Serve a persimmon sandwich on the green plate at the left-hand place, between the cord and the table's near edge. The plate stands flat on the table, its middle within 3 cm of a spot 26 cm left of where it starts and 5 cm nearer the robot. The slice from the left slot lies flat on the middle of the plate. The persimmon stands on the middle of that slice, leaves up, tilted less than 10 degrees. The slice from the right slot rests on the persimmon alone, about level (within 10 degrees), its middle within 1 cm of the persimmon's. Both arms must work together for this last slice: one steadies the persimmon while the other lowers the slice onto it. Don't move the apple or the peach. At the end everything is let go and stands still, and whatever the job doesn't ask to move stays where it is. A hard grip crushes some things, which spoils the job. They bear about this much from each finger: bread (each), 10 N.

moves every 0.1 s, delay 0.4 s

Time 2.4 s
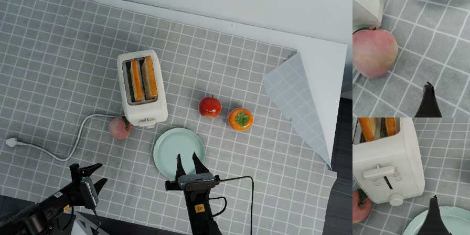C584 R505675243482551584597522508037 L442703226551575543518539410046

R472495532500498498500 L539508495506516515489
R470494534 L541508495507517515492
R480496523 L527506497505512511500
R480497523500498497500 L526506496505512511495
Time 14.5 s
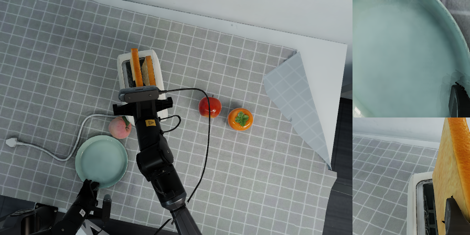C584 R474661289476552582597519516012 L429723213510589545481546413005

L498502499
L498502499
L498501499
L499501499
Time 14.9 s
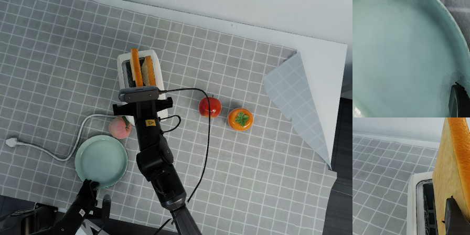C584 R474661289476552582597519516012 L429723214509589545480546414005

L499501500
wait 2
L498501502
L498502505
L498502506
L499502506
L500501504
L501500503
L501499502
L501499502
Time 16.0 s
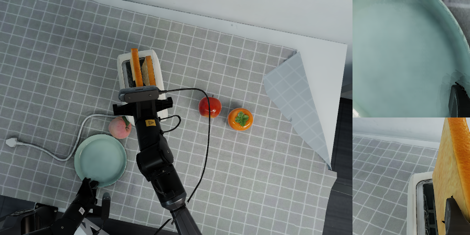C584 R474661289476552582597519516012 L428724214509589544483545412005

L501499502501502501515
L501499502501502501515
L502498502501503501511
L504497501501503500500
L504497501
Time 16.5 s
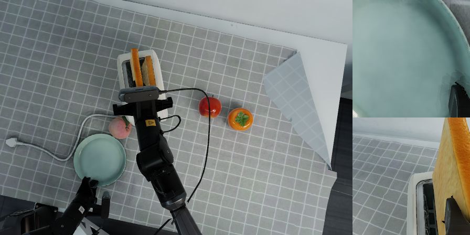C584 R474661289476552582597519516012 L428725215508589544483545412006

L504497501
L503490497
L502483494
L501470490501501498500
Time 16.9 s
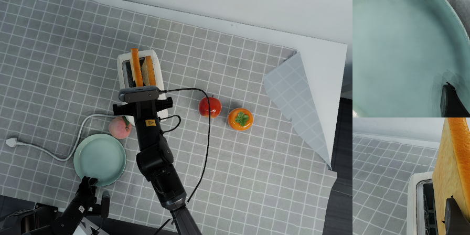C584 R474661289476552582597519516012 L427725215507590544483544412018

L502460488501501497500
R497498494499501504500 L500467505501498490506
R494496488498501508500 L497479523501494484506
R488495482496501514500 L496489535503492480506
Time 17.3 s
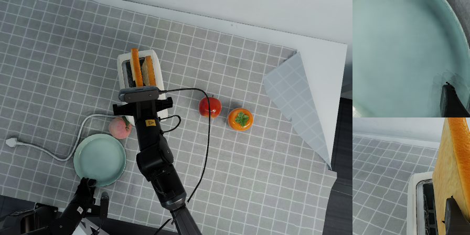C584 R474661289476552582597519516012 L426723214507590544482544412019

R484493478495501519500 L498494537504492478500
R478495475494501523500 L499494535505493478500
R474498473493501525500 L499493533506493477500
R473502472492502525500 L499492530507493477505
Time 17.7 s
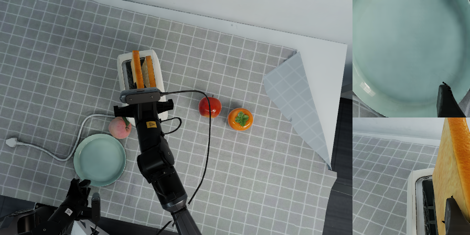C584 R474661287476553582597522515012 L424716216512589544494545411025

R472506471491502525500 L499491528507493478505
R472510470490502525500 L499490525506492477505
R472513469490502525500 L498489524505492477500
R472516469490502523500 L498489520504492478500
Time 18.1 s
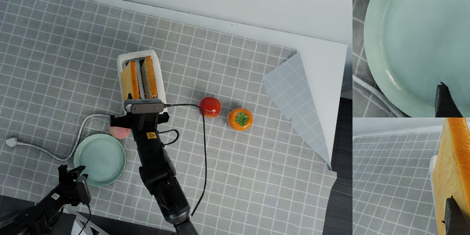C584 R469661279466553578589544509012 L420717227526583549517546413028

R472517469490503522500 L498488518504493480500
R478512476493502517500 L500489513503496485500
R478513477493503516500 L499491512502496486505
R478515475492503516500 L497491512501496485505
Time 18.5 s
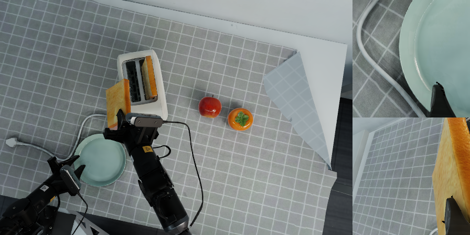C584 R462666269455552573575566499012 L417716235537573557540543419034

R479514477492503515500 L498492511501496486500
R479517476491504515500 L496490512500496485500
R479519474490505516500 L493490512500496484500
R482515478492505514500 L494491511500497486500
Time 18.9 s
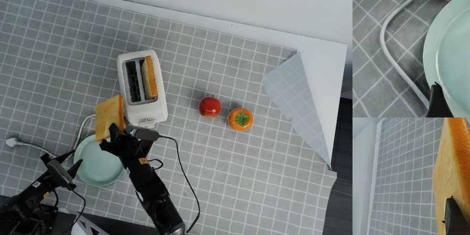C584 R455673260448551569562578489012 L415714240544565562555535424037

R482517477490507515500 L492490511501497485500
R481519476489509516500 L486489513500495482500
R485513483491507512500 L489489510501497487500
R487516483490509510500 L487487509503498486500
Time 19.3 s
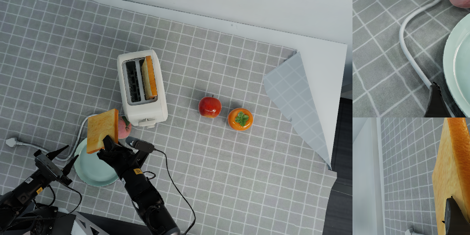C584 R449680252444550566549584478012 L411713243549559564567523429038

R488522482489510510500 L481485511503496484500
R488529480486513511500 L485486510504498488500
R490531481486513511500 L493489506504501495500
R492524486489510508500 L500493503504503499500
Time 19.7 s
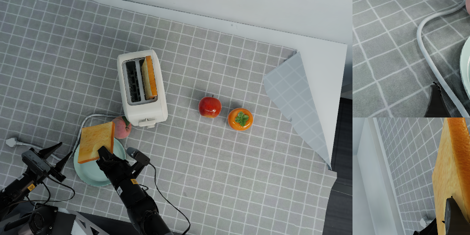C584 R444685245442549565533587464012 L406713246553552567575507434038

R495520490492508506500 L500495503503503501500
R496518493494506504500 L500495503503502501500
R497517494495506504500 L500495503503502501500
R497516494495505503500 L500495503503502501500
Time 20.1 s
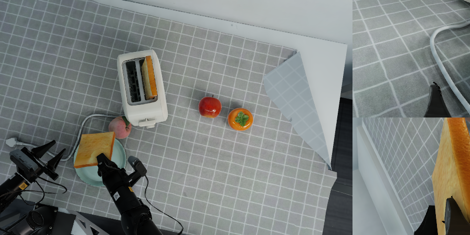C584 R442692239445551565517584448012 L402710247556545570579497438038

R497514495496504502500 L500496502502502501500
R497513495497503502500 L500498501
R497513495497503502500
R497513495497503502500
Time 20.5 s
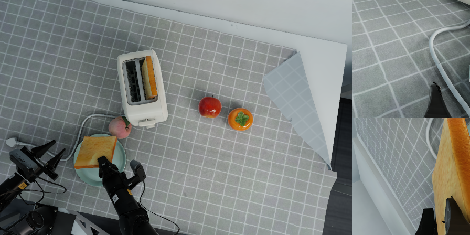C584 R441697237447553566508581442012 L402710248557544569578498437038

R496511495
R497508496
R497505497
R497504498
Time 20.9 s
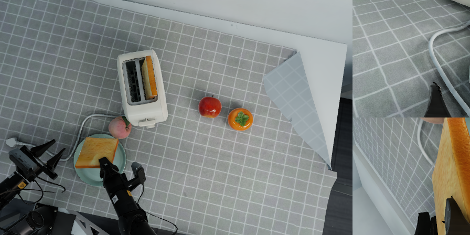C584 R441700236448554567503579438012 L402709248558543569577499436038

R497504497
R497504498
R498503498
R499502499
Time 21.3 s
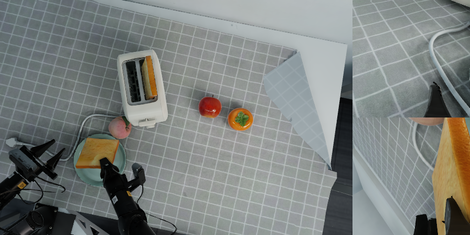C584 R441702236449554567501578437012 L402709248558543569577499436038

hold
hold
hold
R495506499
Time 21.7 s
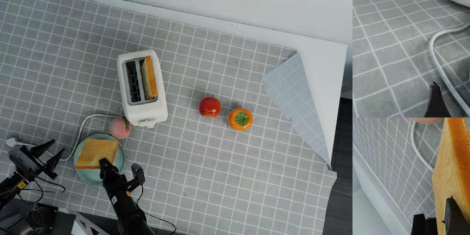C584 R440703235449555566502578438012 L402709248558543569577499436038

R491511498
R491515498
R492515499499500501500
R495510501
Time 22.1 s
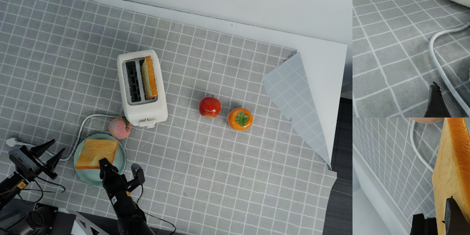C584 R440703235449555566503578438012 L402709248558543569577499436038

R497506501
R498502501
hold
hold
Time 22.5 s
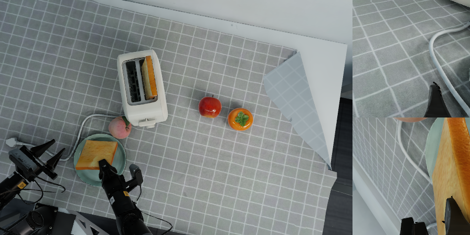C584 R438709234449556566503577437012 L402709248558543569577499436038

hold
R500500501500500500529
R500500500500500500529
R500499500500500500516
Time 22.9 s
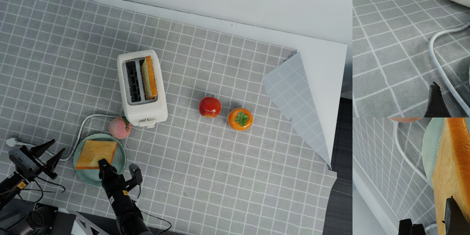C584 R438710234449555566502577437012 L402709248558543569577499436038

hold
hold
hold
hold
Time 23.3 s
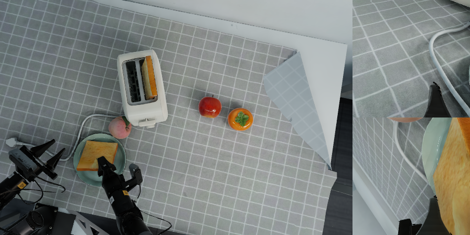C584 R437710234449555566503577437039 L402709248558543569577499436038

R500504493
R500509486
R501513480
R502515477
R502513478
R501510480
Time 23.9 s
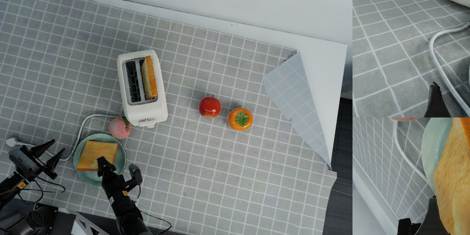C584 R437710233449555566503578437040 L402709248558543569577499436038

R501504479
R502499478
R511494487499499497500
R519489498499497494500
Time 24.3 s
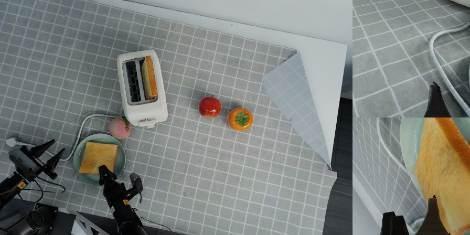C584 R437714226449555566503578437040 L402709248558543569577499436038

R530489508499493489508
R538492515498490486508
R530497511498492489500
R530499510498490488507
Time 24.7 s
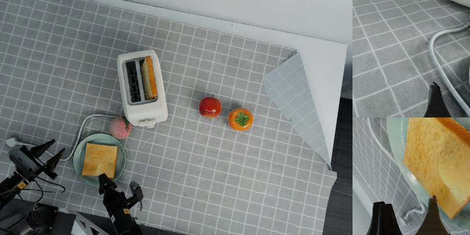C584 R438713220448556565505578437040 L402709248558543569577499436038

R533499511499488487507
R532499510499488487500
R535499511500488486507
R538499511500487485507
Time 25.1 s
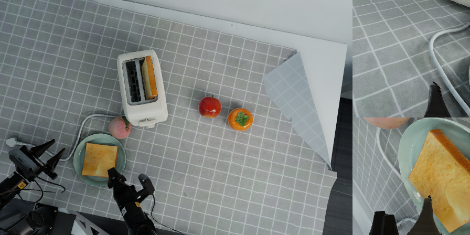C584 R448710225450562560519576437049 L402709248558543569577499436038

R534499510500488487500
R534498510500487487506
R536496512500487487506
R533495512501488488500
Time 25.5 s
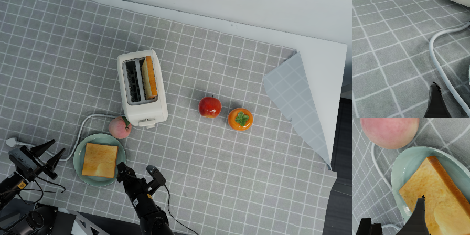C584 R458709229452569554536572440059 L402709248558543569577499436038

R534495513501487488506
R537495513501486487506
R536494513501487488500
R537494513501487488507
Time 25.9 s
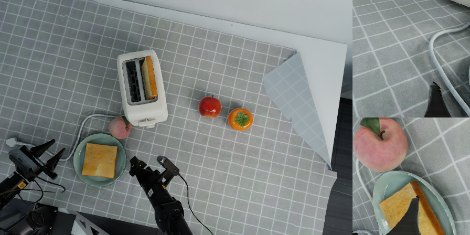C584 R470709233456576548554565446066 L402709248558543569577499436038

R538494513500487488507
R539495513500487488500
R540496513500487488506
R541498513499487488506
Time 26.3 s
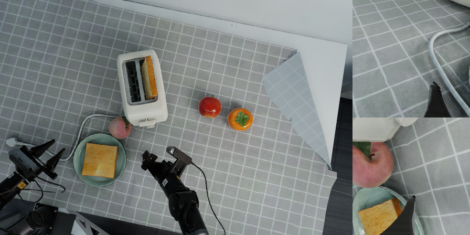C584 R482708238460581543568558455073 L402709248558543569577499436038

R542498514499487488500
R529499508499490492500
R530499508499490492507
R534498510499489492507
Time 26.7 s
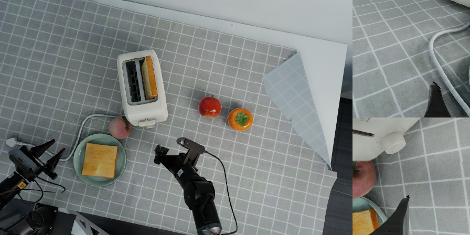C584 R494706243465585539580549466082 L402709248558543569577499436038

R541497513499488490500
R532498509499491492500
R532498508499491493507
R535498509499490492507
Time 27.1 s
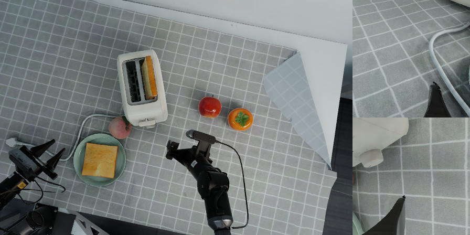C584 R505705247469588536588541476089 L402709248558543569577499436038

R542497512499488491500
R533498508499490493500
R533498508499490493500
R535499508499489492500
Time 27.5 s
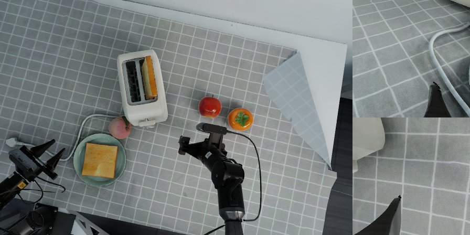C584 R516704252473590534593533486095 L402709248558543569577499436038

R542498510499488491500
R533498507499491493500
R534498506499491493500
R536498507499490493500
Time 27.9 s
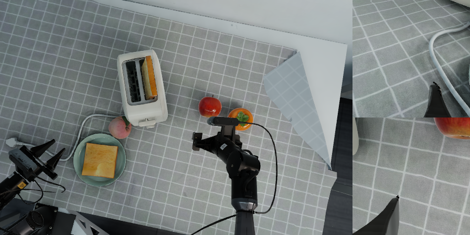C584 R527703256477592531597525498097 L402709248558543569577499436038

R539498508499489492500
R533499505499491493500
R527501503499492494500
R523502503499493495500
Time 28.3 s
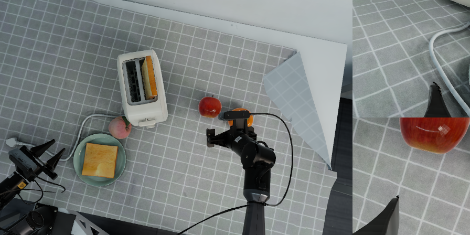C584 R538702260482594530598517509097 L402709248558543569577499436038

R521502503499494496500
R518502502499495496500
R516501500499496497500
R513501500499496497500
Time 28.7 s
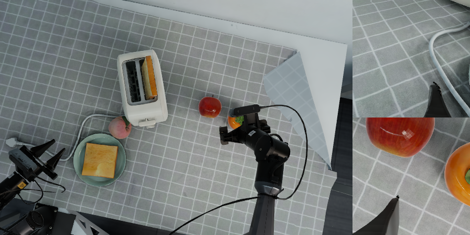C584 R548702263486595529598509519097 L402709248558543569577499436038

R512501500499497498500
R512501500499497498500
R512501499499498498500
R511500499499498498500
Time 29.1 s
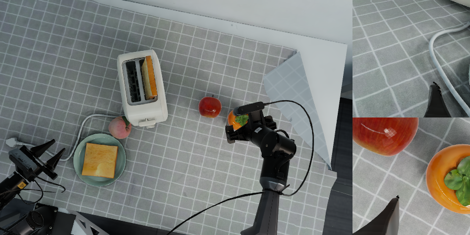C584 R553703265488595529597505525097 L402709248558543569577499436038

R508500498
R505500498
R503500497
R503500497
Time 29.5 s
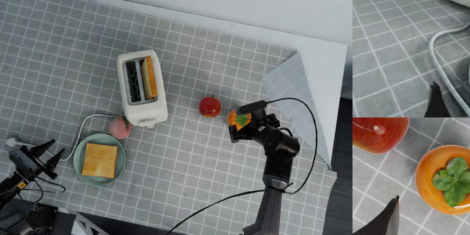C584 R556703266489595529596502528097 L402709248558543569577499436038

R503500497
R503500497
R503500498
R502500499
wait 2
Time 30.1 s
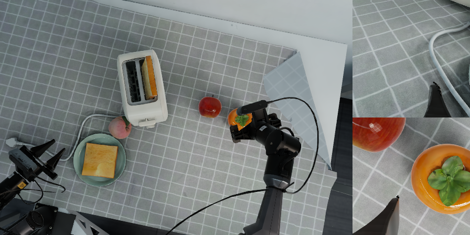C584 R557703266490595528596501529097 L402709248558543569577499436038

hold
R500509503 L500505496499501502500
R500518506 L499509493497503504500
R499530510 L498514489495504506500
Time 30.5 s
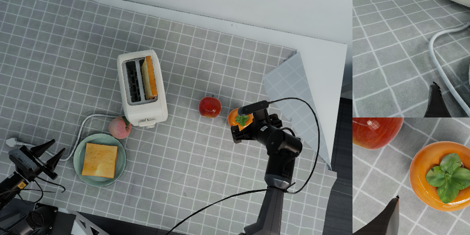C584 R557703265490596528596502529097 L402709248558543569577499436038

R498539513 L497517486493505507500
R496534511 L497515489494504506500
R495530510 L496516488493504506500
R493526510 L496518487493505507500
R493521509 L496519486492505507500
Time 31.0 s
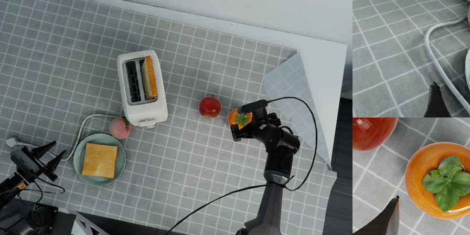C584 R558709267490596527596501529097 L402711246559547566575500433038

R494517506 L496520486492505507500
R493509504 L500519490494503505500
R493504503 L503519493495501504500
R493502502 L506515496497500502500
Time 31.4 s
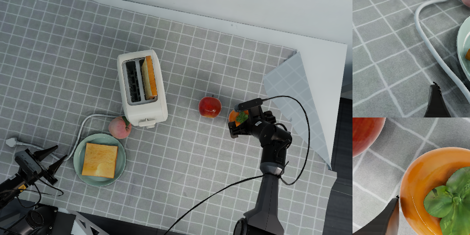C584 R559718269491596527596501529097 L402715242559555559570501429038

R493502502 L509511496
R493502502 L508507497
R494502502 L507506496
R495501502500500501480 L506505496
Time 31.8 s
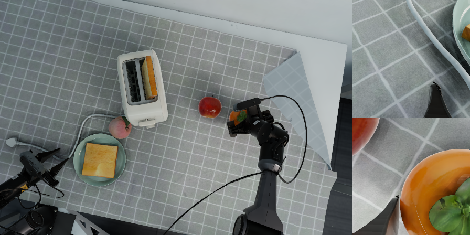C584 R559721270491596527596500529097 L402720240558561554568501427038

R497500501500500501480 L507505496
R499500500500500501491 L507505496
R499500500500500500494 L506505496
R500495500500500500494 L505505496
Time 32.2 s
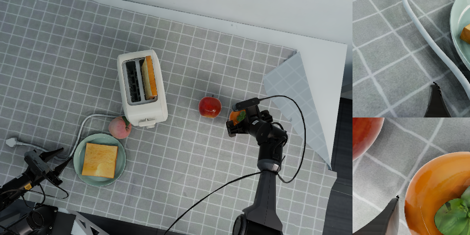C584 R558722270491596527596501529092 L404721240558561554568501427038

R500490500500500500494 L506505495
R502482499500500500504 L504505495
R504476499 L503505494
R506474500 L501504495
